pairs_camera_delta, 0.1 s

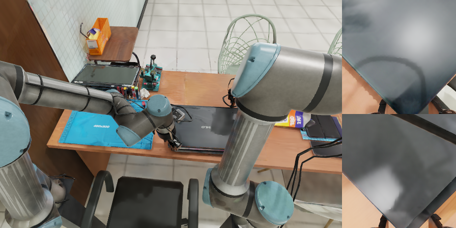R 328 -23 1073, -4 66 75, -67 -58 47, 52. L -3 130 948, 12 52 84, 68 58 -45, 53. Camera 887, 0 -62 -79

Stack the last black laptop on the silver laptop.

R: position x=+2 y=-2 z=+2 rotation rx=+0.0 ry=-0.1 rz=+0.0 grip=-16 | L: position x=-3 y=+0 z=-3 rotation rx=+0.0 ry=+0.0 rz=+0.0 grip=-17
